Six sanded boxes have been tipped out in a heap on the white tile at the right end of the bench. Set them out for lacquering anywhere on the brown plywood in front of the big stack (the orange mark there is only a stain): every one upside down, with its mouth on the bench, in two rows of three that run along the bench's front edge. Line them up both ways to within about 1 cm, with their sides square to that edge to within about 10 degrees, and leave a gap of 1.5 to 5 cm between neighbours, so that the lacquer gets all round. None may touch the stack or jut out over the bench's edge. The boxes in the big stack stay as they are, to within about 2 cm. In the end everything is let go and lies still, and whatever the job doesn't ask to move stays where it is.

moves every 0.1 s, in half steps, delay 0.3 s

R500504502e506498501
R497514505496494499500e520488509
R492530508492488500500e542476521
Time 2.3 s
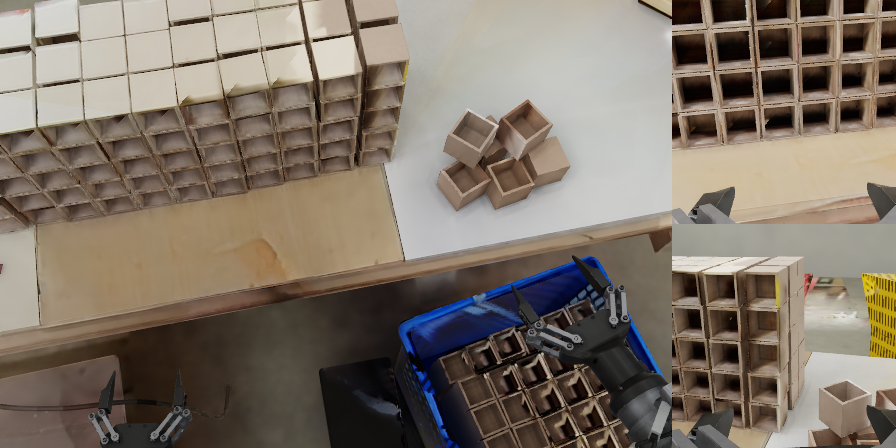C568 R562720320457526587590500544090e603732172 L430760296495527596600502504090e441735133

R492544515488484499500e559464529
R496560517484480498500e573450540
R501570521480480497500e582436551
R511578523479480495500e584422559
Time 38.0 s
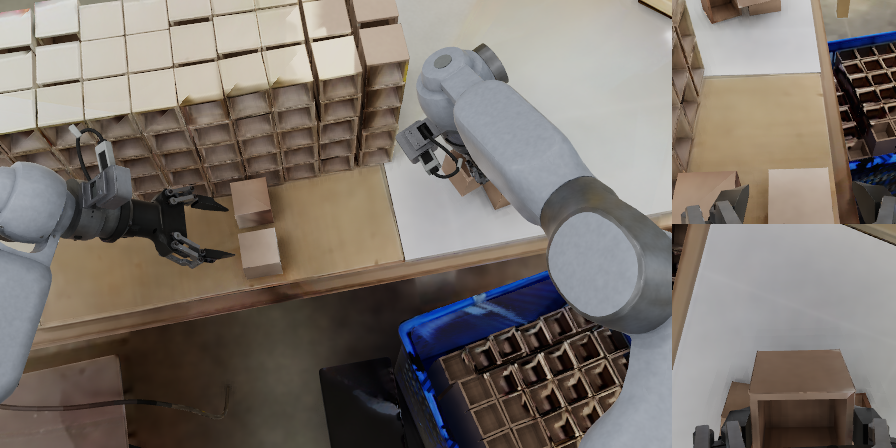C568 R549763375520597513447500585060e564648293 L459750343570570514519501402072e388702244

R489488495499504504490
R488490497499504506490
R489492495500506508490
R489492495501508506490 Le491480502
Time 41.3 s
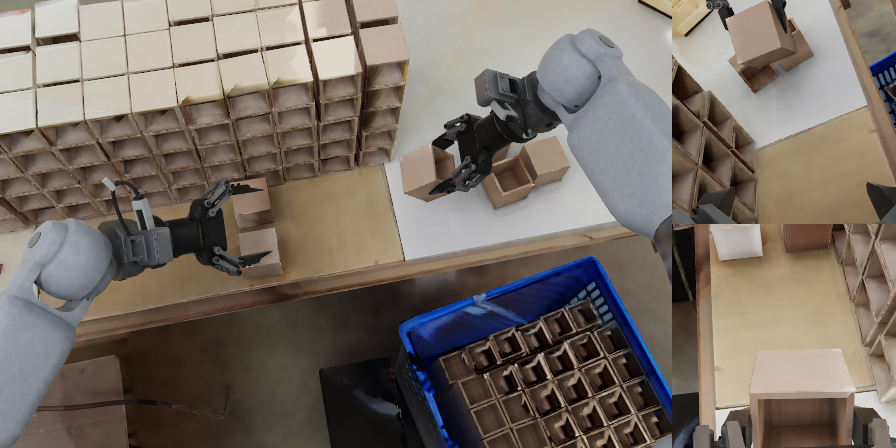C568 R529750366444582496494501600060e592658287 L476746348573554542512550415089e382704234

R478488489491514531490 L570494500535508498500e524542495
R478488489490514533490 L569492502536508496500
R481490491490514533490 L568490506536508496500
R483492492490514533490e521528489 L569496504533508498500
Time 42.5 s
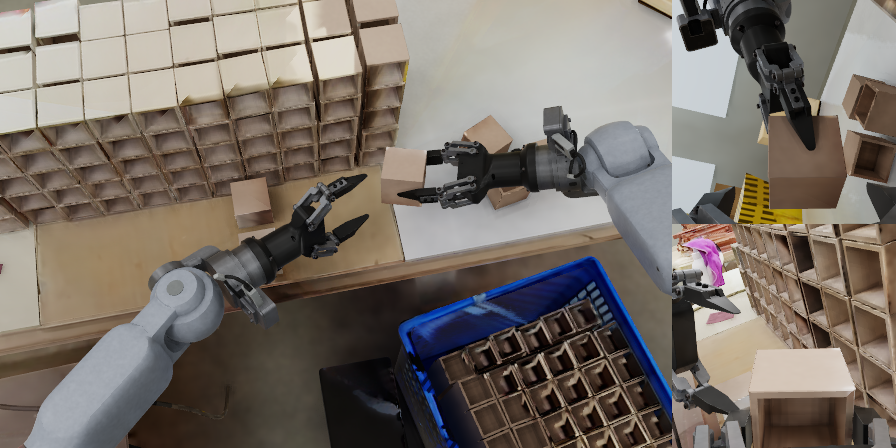C568 R520744361406534507516524596060e606675279 L512741356581511557506596473089e398721239

R498496501e492488506 L533504524e538514520
Re492486506 L528504521
R499502498 L519506515
L518502512
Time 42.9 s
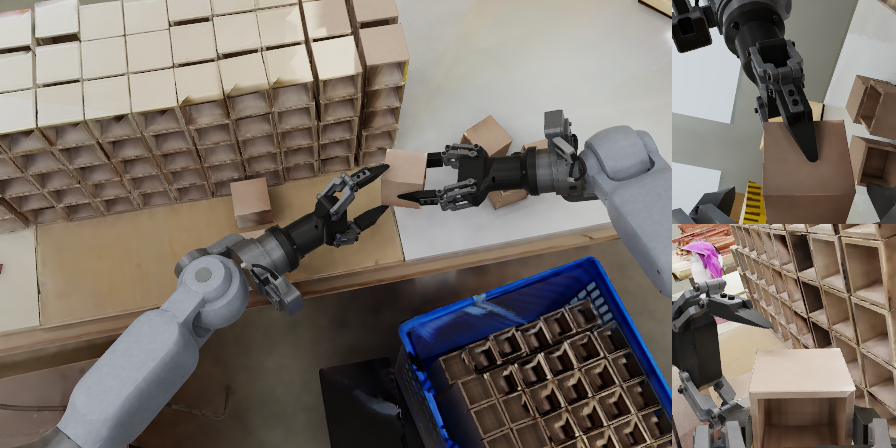C568 R520744362406534508517524596060e606675279 L520742361582510557506596474089e405723244

L511500507500500500460
L508500502500500500460
L504500501500500500466
L504496501500500498484
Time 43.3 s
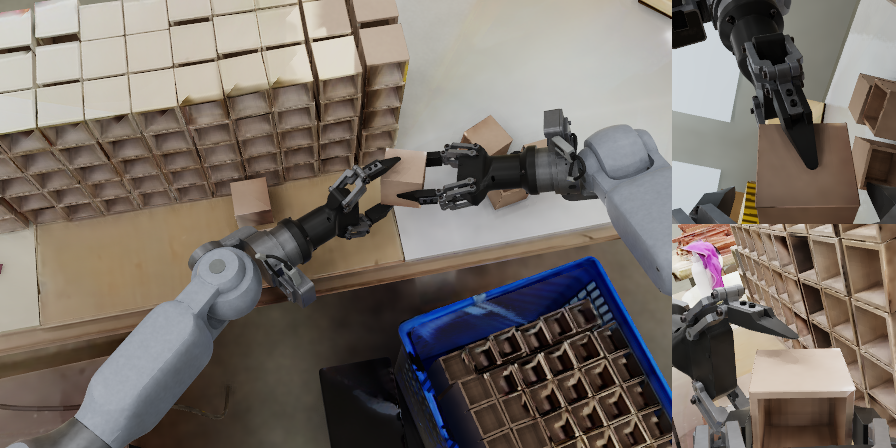C568 R519744362406534507516523596060e605674280 L522743364581511557506596474079e409724246

L504496501500500498485
L502496500500500500485
R499502498498500500521
R499502498498500501521 L502496500
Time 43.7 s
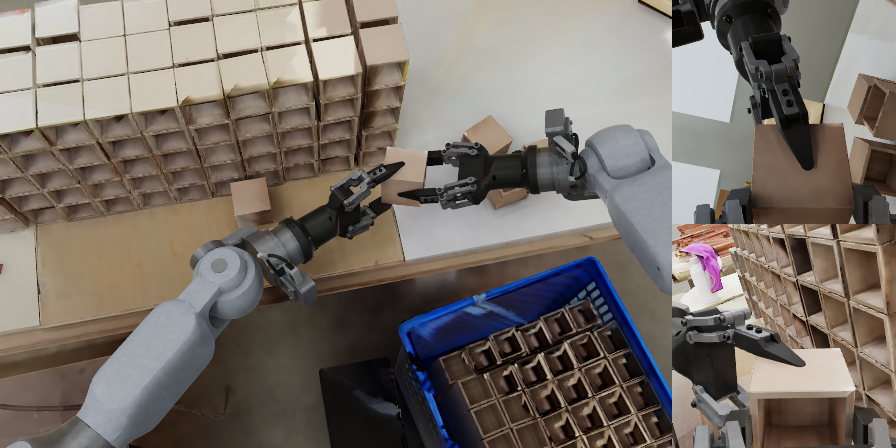C568 R520743362406534508517523596060e605674280 L522743364582511557506596474060e409724247

R498500500500500502517
R503500505500502500505
R503498505
R501498502
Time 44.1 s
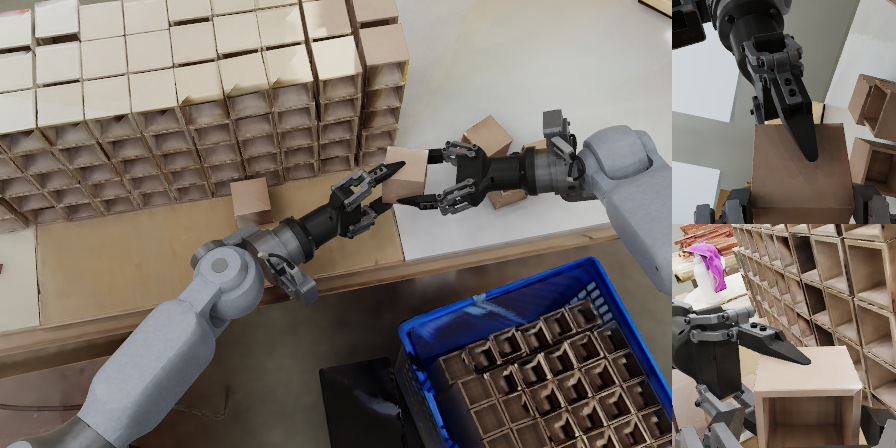C568 R519744361406534507516524596080e605674280 L523743364581511557506596474060e409724247

hold
R521492499
R542484498
R564480501501502496500
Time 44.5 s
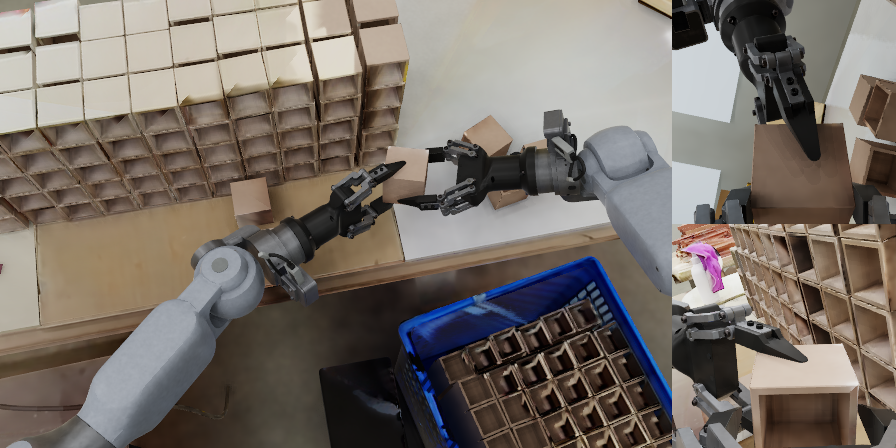C568 R519744362406534508516524596080e606673279 L523742364582511557506596474060e409724247

R571482503501504494500
R555488503
R552506513498504491506 L494504501502500507490
R558520524497506487506e492492506 L489506502503500515490
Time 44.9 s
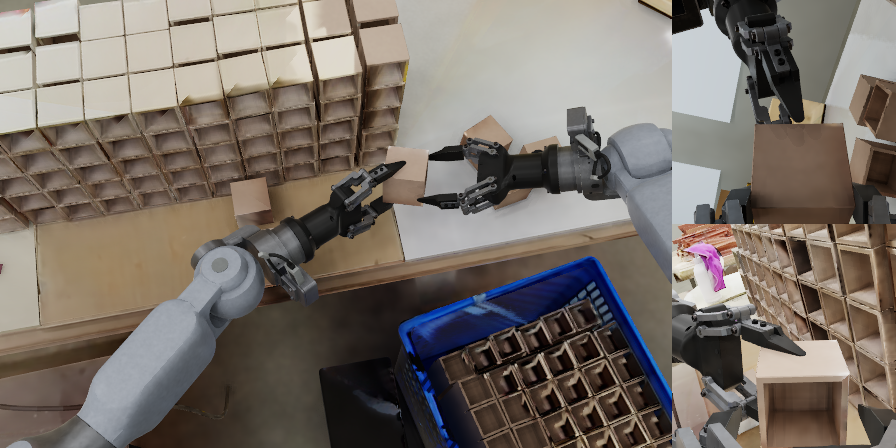C568 R530740361407535508518524596080e608672277 L523742364582511557506596474060e409724247

R564520532499508485505 L485506503502500517490
R560526533499508485500 L476506505503500521490
R559530535499508485500 L466514506502498525490
R548530530499506487500 L468510507503498523490
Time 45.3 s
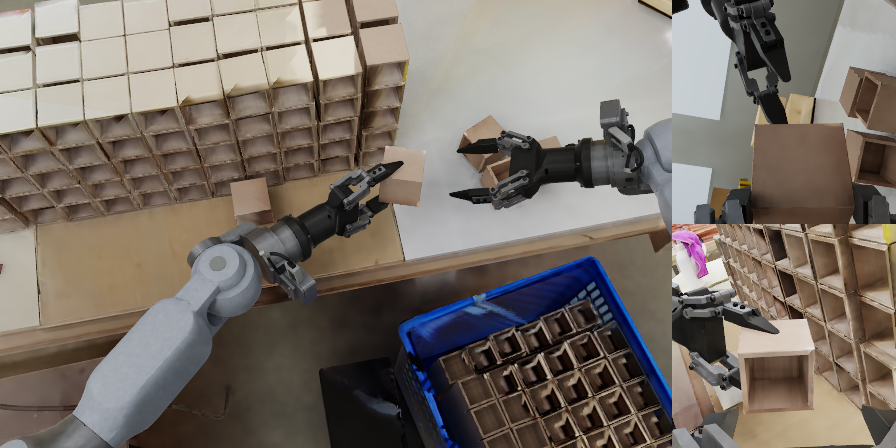C568 R541742365410542512523523595085e609671277 L521743364580516557498597475060e407722247

R547528528497508485500 L466514506504500528490
R546528530496510481500 L457518508504500534490
R545526527499512479500 L454514510504498536490
R539520526499512479500 L463510508504498536490
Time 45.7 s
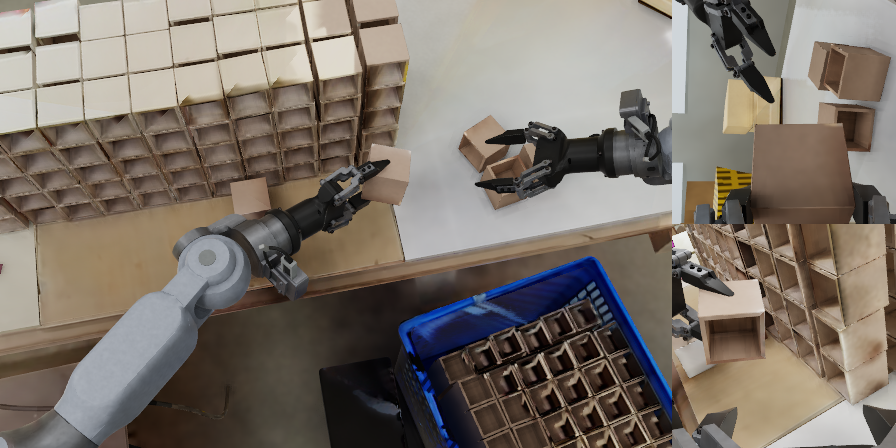C568 R551748371415550516530521593086e607671279 L514746365575530558481595476060e403717249

R536520521498510481500 L470510505506500536490
R536520521498510481500 L469510507505500538490
R536522521498510481500 L468512507503500538490
R534518523498510481500 L469508507504500536490
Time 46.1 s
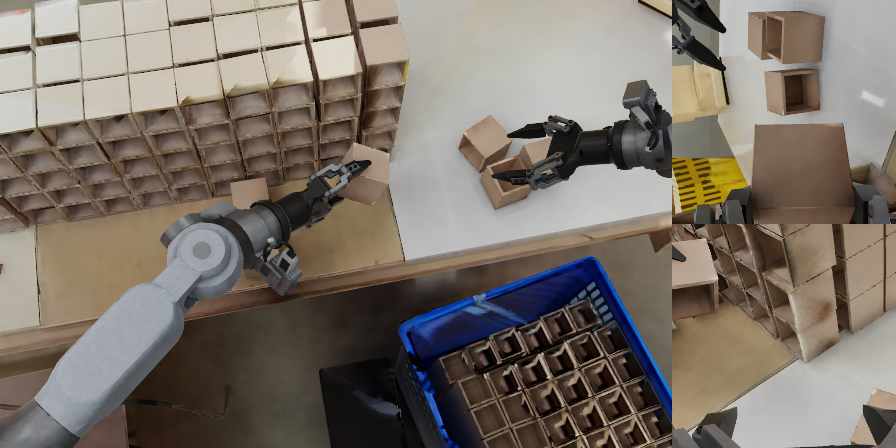C568 R560752377425562522540517590086e606669279 L506749368564547561457587478060e400710251

R528518519496510481500 L469510507504500536490
R525514516498510481500 L474510506503500538490e512480519
R520512513498508481500 L474510506503500538490e514482520
R517512508496508481500 L478508505504500536490
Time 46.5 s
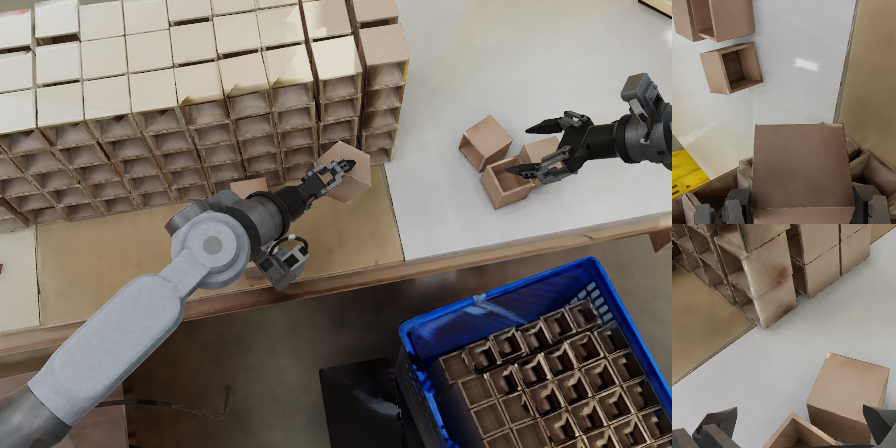C568 R567756381436572526550512586086e605667280 L498752369549561562435573480060e400703255

R516510510498510481500 L476508505506500536490
R515510508498510481500 L479510503504500536490
R515512506496510481500 L483510502504500536490
R515510508496508481500 L485508504503500538490
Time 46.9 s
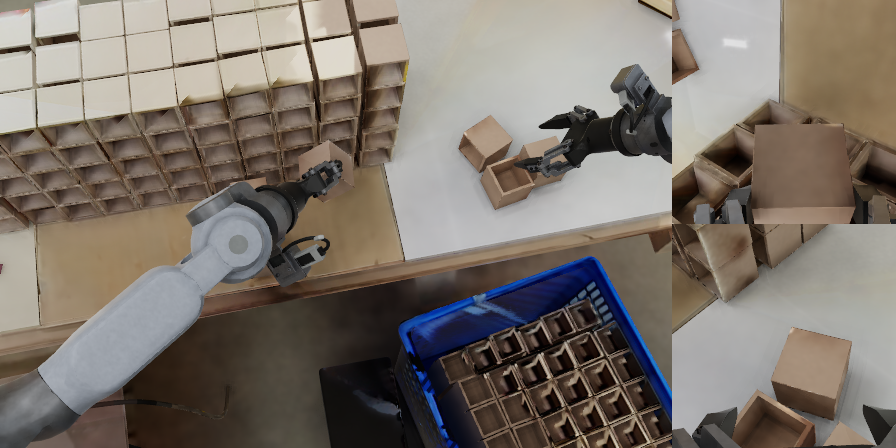C568 R572759385449581530557506582086e604663280 L492753371530570565418553481060e404698260

R505506505498504489500 L485508504503498538490
L485508504503500538490
R500502498 L485510504504500536490
R500502498 L485510504504498536490
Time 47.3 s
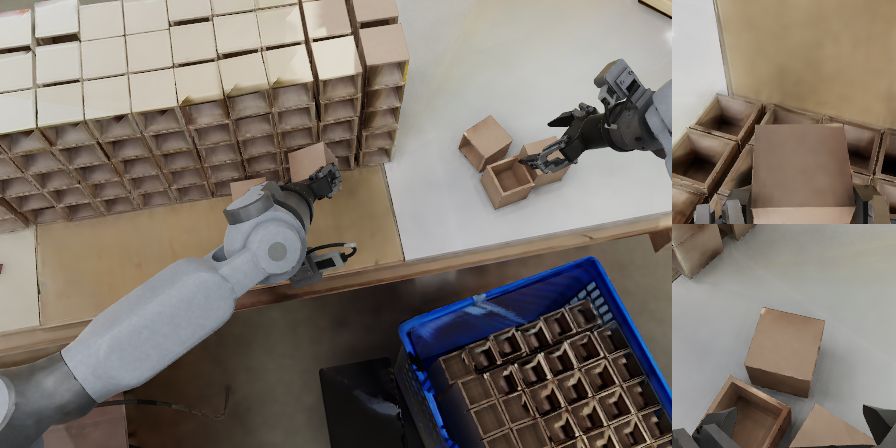C568 R575760386460586532562500578086e603660280 L488755371510574566407530481060e409694265

L489512503503500532490
L493514502502500527490
L491516502502498517490
L498516500501500506490
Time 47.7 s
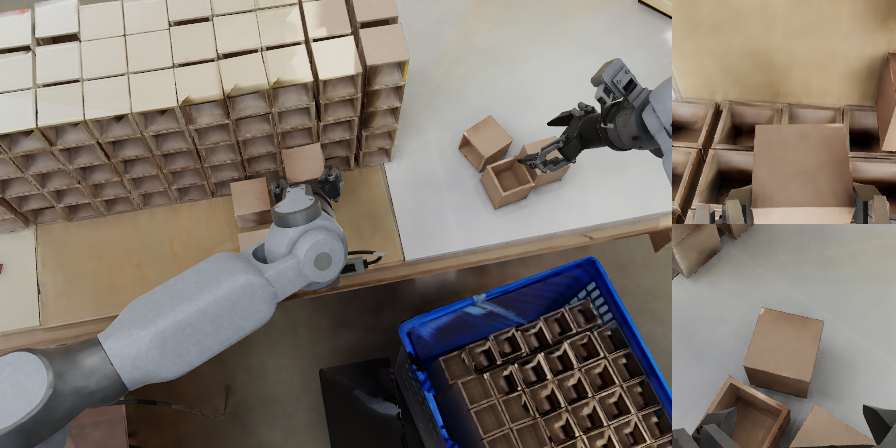C568 R575760386461586531562500578086e603659280 L485756372492573568402507481060e416691269

L494518501
L496514499
L496510499
L498506500
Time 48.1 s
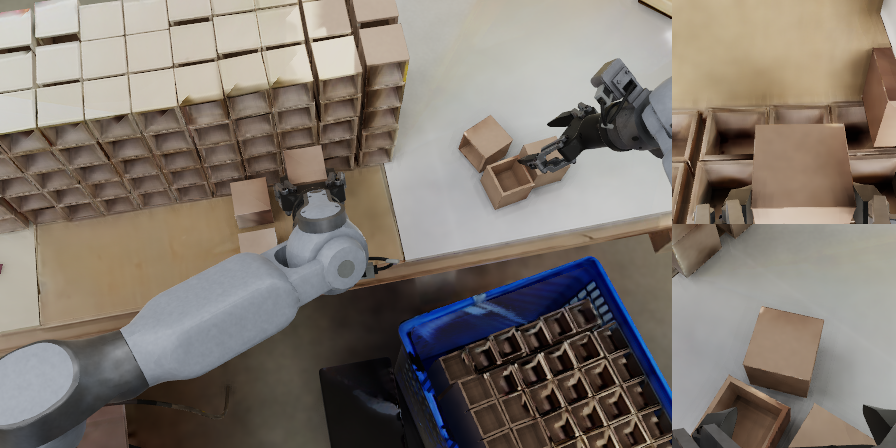C568 R575761386461586531562500578086e603659280 L485758372486571569402500480060e420690271

L498506500
L498506500
L498506500
hold
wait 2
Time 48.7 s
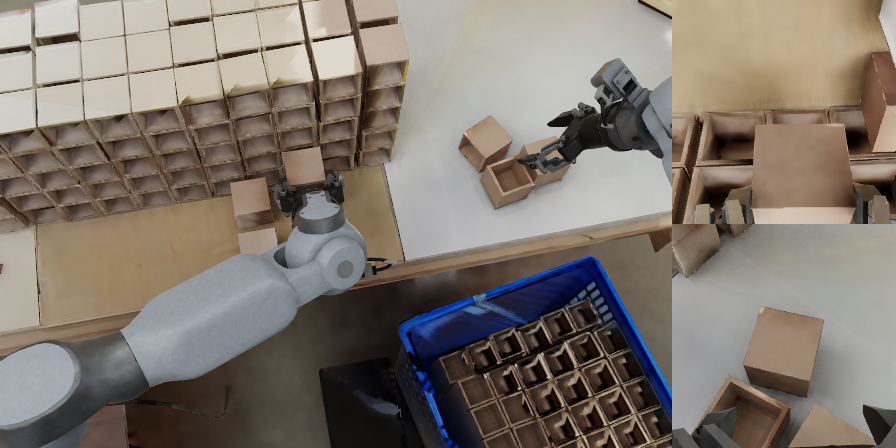C568 R575761386461586531562500578086e603659280 L484759372486571569402500480060e420691271

hold
R487508503500510500500 L502518500
R475516508500520500500 L502538500
R448526510500522502500 L500552498
R437534516500524502500 L498552500
R449530508500514500500 L498536500
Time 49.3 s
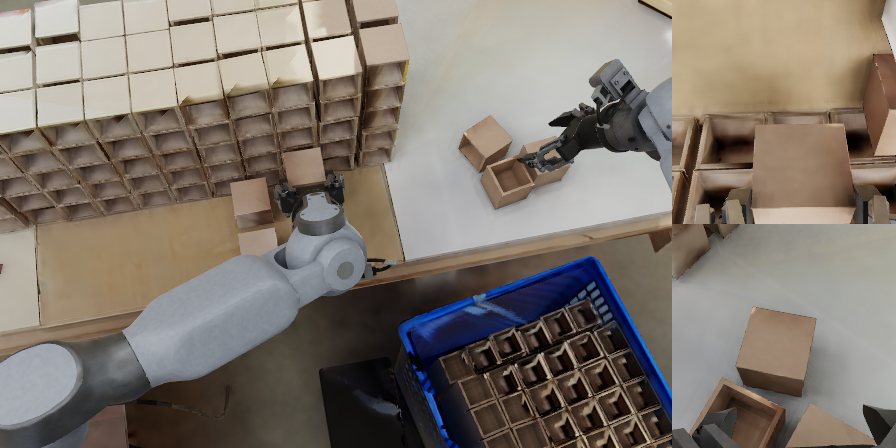C568 R574762387464587535569499573086e603659280 L484763373486571569402500480060e421692271

R459530507500510500500 L499532498500500498490
R472532516500516500500 L500532500
R470540515498510501500e465516525 L499534498498500500506
R476538515e461518526 L498528500
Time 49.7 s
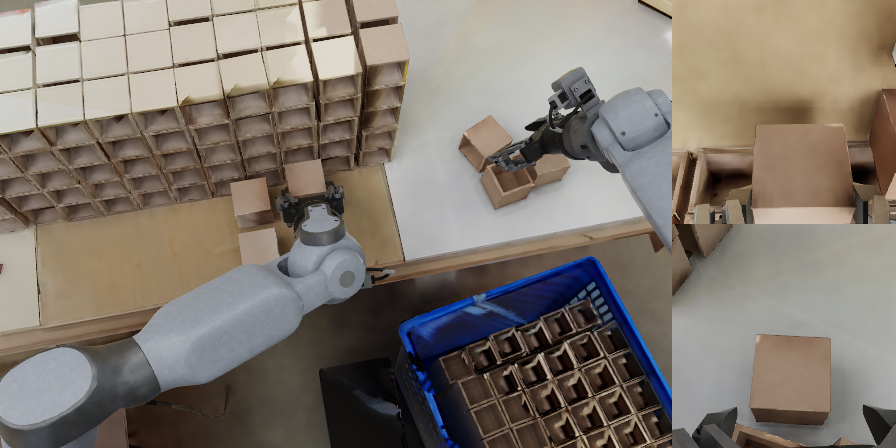C568 R566768391469586540578499562086e601661282 L485770373487571569402501480060e422696270

R494534515 L500520500e505520495
R497528514 L498520500e504520493
R493520513 L500512500500500500516
R491516510 L500504500500500500516
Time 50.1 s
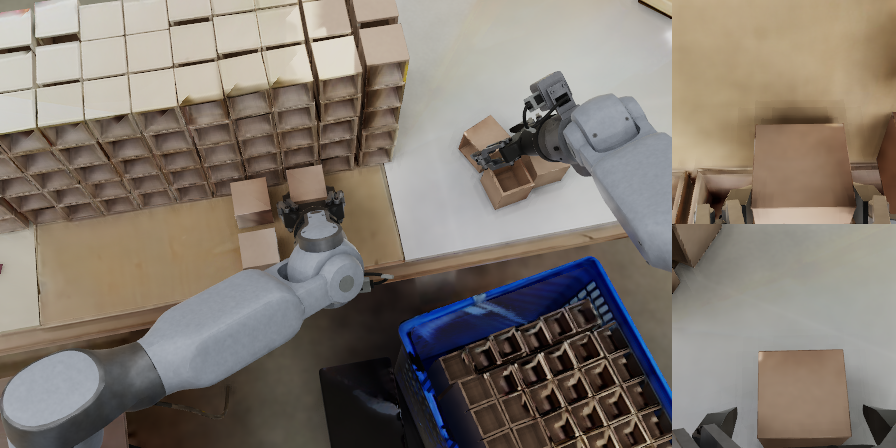C568 R561775393471587541581500558086e596665286 L484776373487571569402501481060e423699269

R492508506502498500460 L500502498500500500512
R493502502502498500460
R496500501500500500469
R498500501500500500485
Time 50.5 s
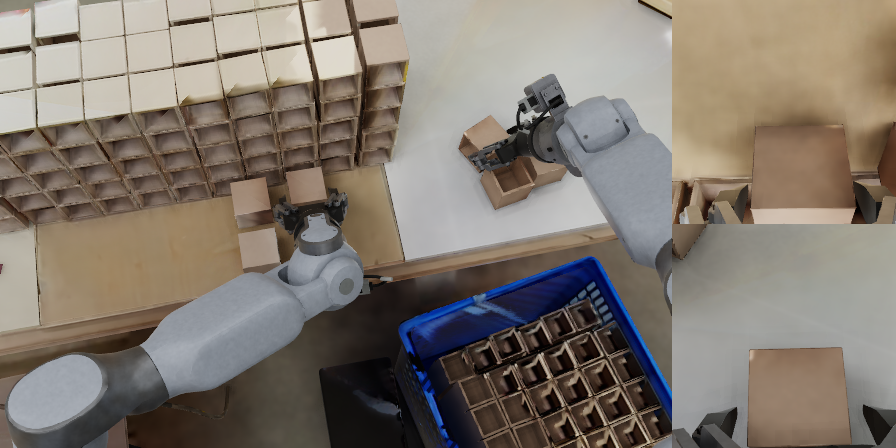C568 R560779395471587541581500559076e593668287 L484778373487571569402501480075e423701269

R498500501500500500485
R496500501500500500485
hold
hold
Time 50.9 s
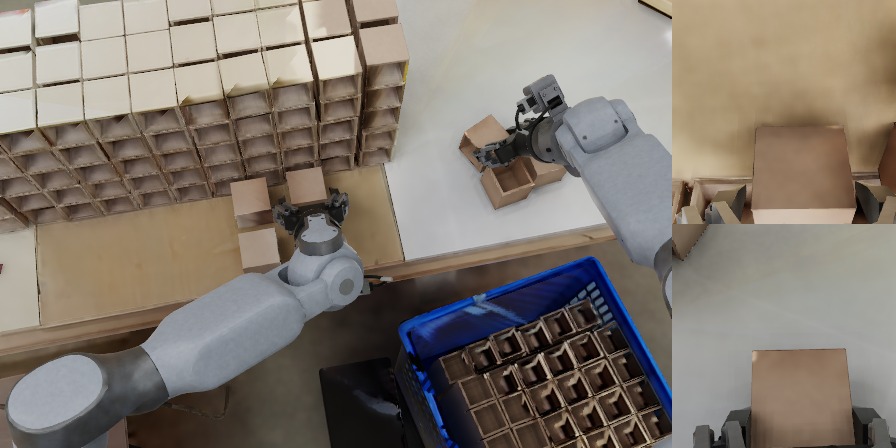C568 R560779395471587541581499559060e593668287 L484778373487571569402501481075e423701269

L499478494
L501458488
R500478500 L504428484501502496500
R500454500 L505414481501504494500
R501440502505496505490e511458490 L480410471503512488511
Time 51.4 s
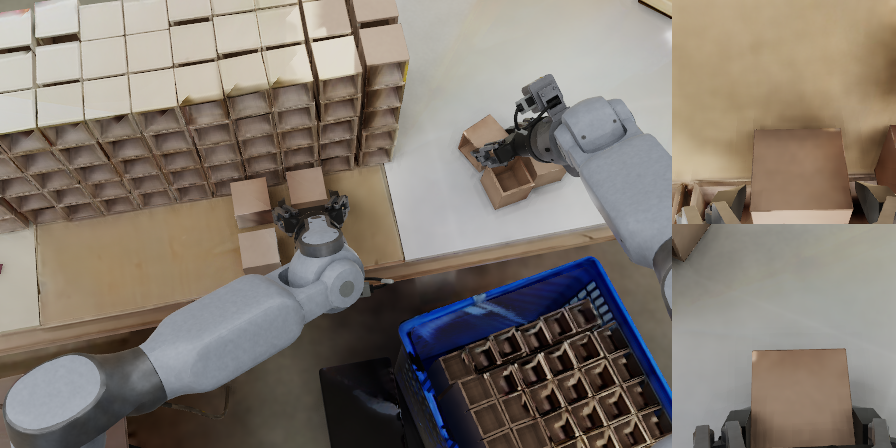C568 R560779395471587541581500559060e593667287 L484775371486571569402500480075e421699268

R502444499506492510490e518462486 L458418461504518484511
R507458487508488510490 L440434461504514484508e388482436
R504460484511488515490 L456446463503514486500e408490437
R501464480510488517490 L459456463503514486500
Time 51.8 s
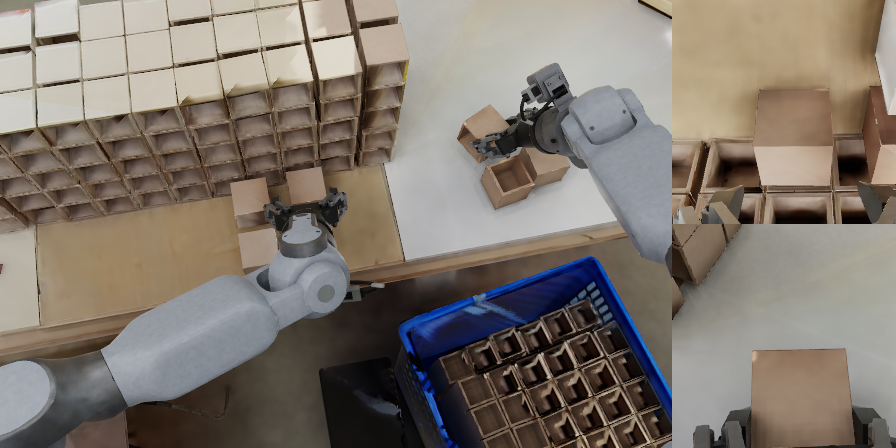C568 R559769395466585541579501561060e596662285 L479760365496572570401507487084e408694264

R499464477510486517490 L451458464503512486500
R495464476512486517490 L449458463503512486500
R495464476512486517490 L451456465503512488500
R493464469512484517490 L448454467503512486500
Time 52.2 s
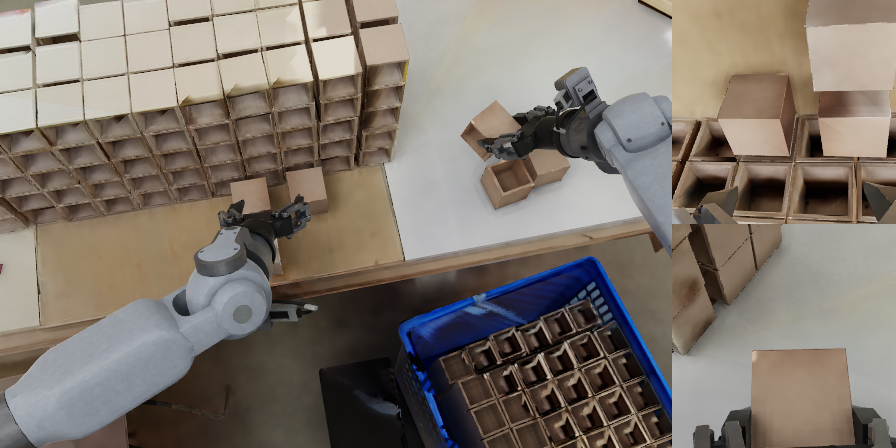C568 R559761391453577544572505569060e603660280 L470751357510570571402517497086e390690250

R491460467514484520490 L448454469504514484500
R494470472510488517490 L454464477502510490500
R494472466512484517490 L462468480503510488500
R488466454515480522490 L469466476504516483500
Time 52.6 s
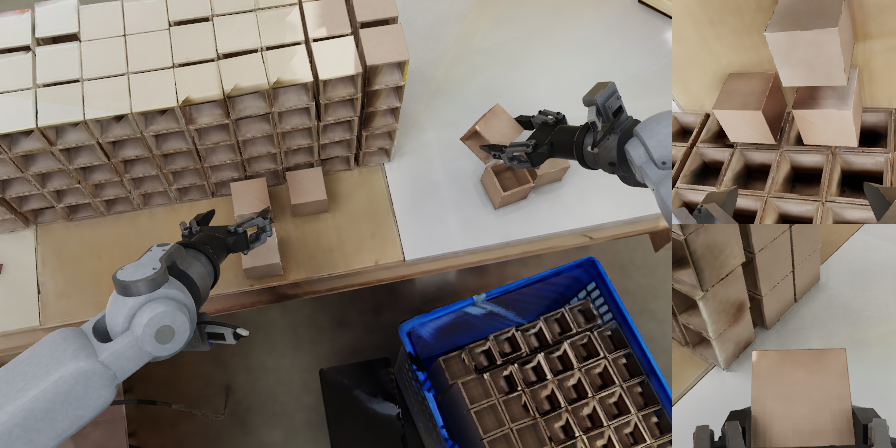C568 R557754385439565544563507577060e610660275 L460743350524567570404528507086e377686235

R496476450517480525490 L454468479504516483500
R493482451516480527490 L458474479502516482500
R497494460515480524490 L457474481502514482500
R501498469515482522490 L455476483502514482500
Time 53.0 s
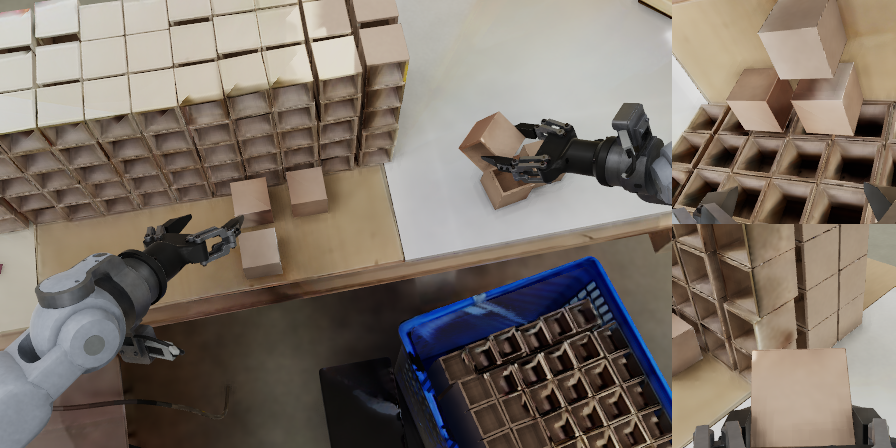C568 R555747377424550541551506586060e615663270 L454737344539562568409538518086e369683222

R503502480514484520490 L459476484502514484500
R501504486512486517490 L458478486502514484500
R503504497508494508490 L466480486504516483500
R506504501 L464486489502514484500
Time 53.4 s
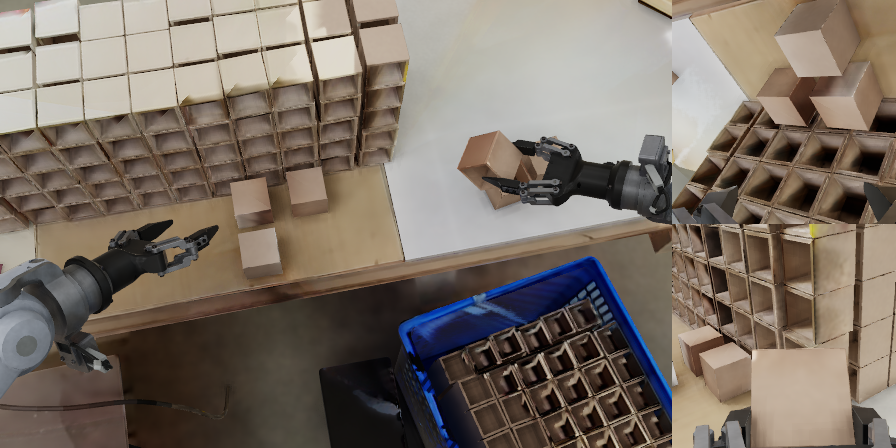C568 R553746369411532533537505593060e616671270 L447732340555555563418549529086e366681212

R503496503 L469490491502514484500
R501498502 L473490493502514482500
L480498497500508490500
L484498500500506492500
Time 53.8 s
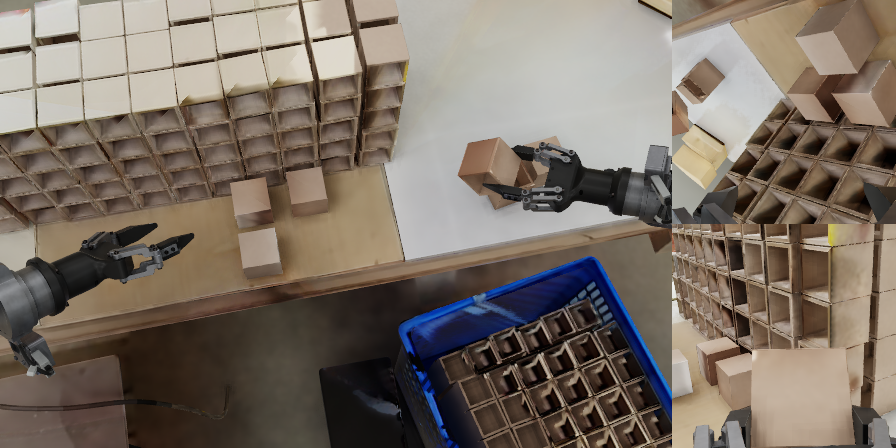C568 R553747369409527532534503594060e615675271 L443727336570545556430558541086e365680208

L491492494501510488500
L483496496500510490500
L484496496500510490500
L486494497503510488500
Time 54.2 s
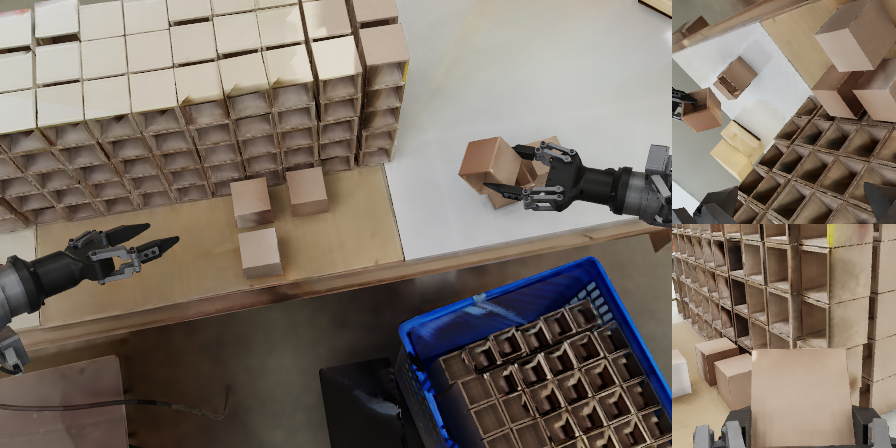C568 R553746369409527532534503594060e615675271 L440726335577538551438564546086e365681209

L484496496500510490500e504494519
L487500501499504494500e503490513
L492498506
hold
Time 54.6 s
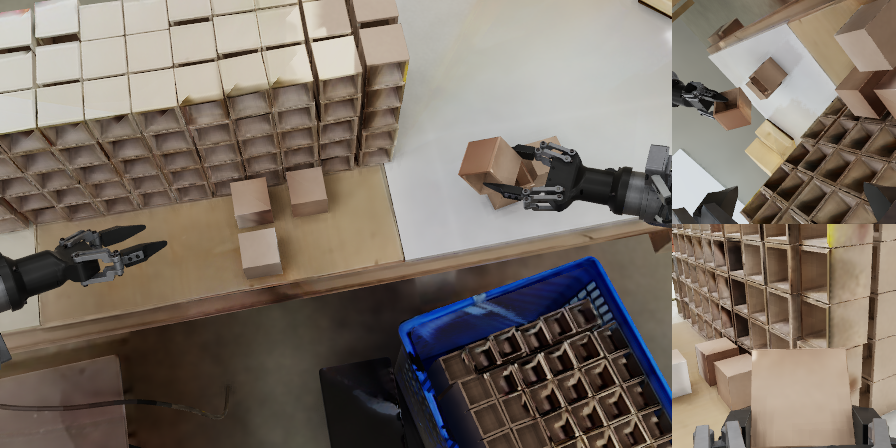C568 R553746369409527532534503594060e615675271 L438725333584531544448568552086e366681212

L500496502
L500494502
L500496502
hold
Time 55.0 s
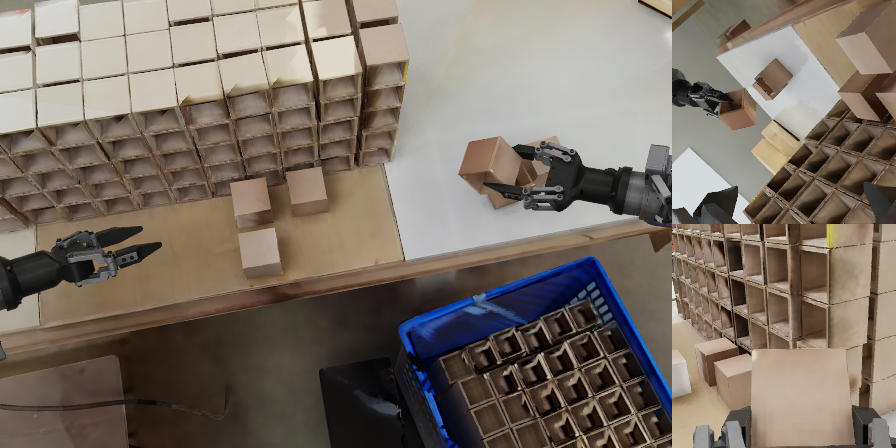C568 R553746369409527532534503594060e615675271 L437725334584531544448568551086e366681213

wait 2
R492498498509496496490
R483496496518494494490
R464492489523492491490
R450492484526490488490
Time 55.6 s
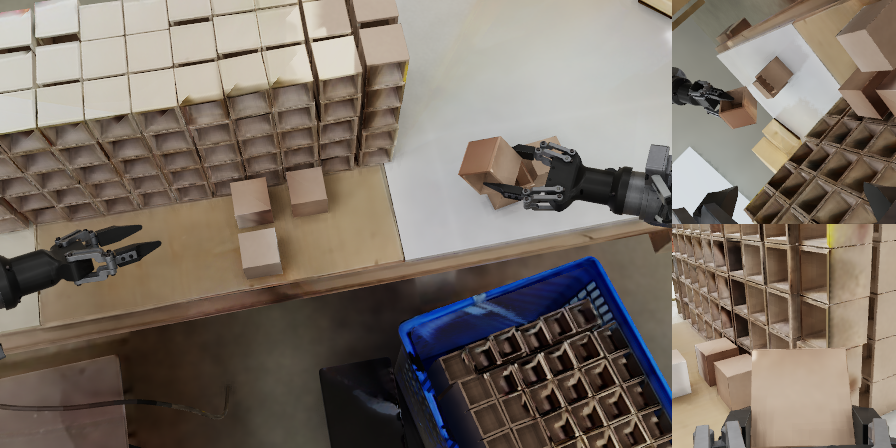C568 R553746369409527532533499594060e615674271 L437725334584530544448568552086e366680213

R435486480528488488490
R429486477525488490490
R447490479516492494490
R447490481516492492490e513498487 L517500506499506506500e504484519
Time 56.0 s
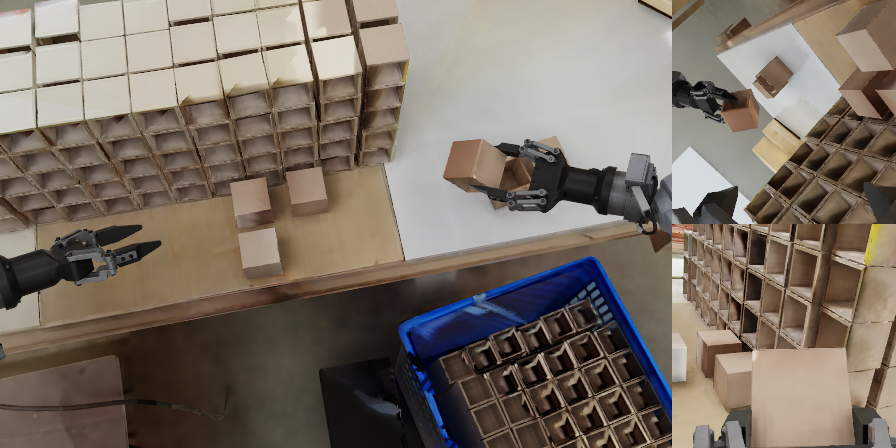C568 R544744367410529532526478594060e616671271 L437725334584530544448568552086e366680213

R439490481523490489490e514502485 L532500512499510512500e508482535
R446482487519492496490 L530496511500508510500
R448486483517492496490 L537500515498508508500
R444488484521494491490 L555504521497510512500
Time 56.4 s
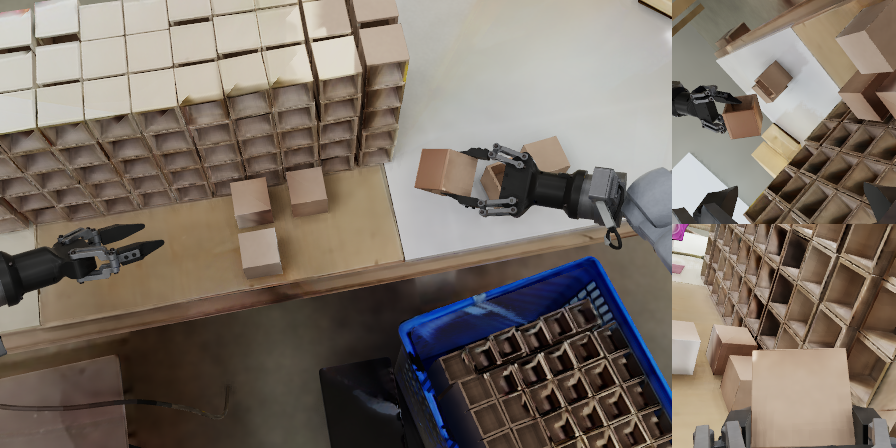C568 R533743364410531531519462591060e617667270 L440725335585534541448566553086e367679216

R443488480518492492490e508502494 L560498523498510510500
R443488480518490492490e506510493 L558496522498510510500
R446486487520494493490 L560500525499508512500e524474555
R442486484520492493490 L566496526499510512500e527468558
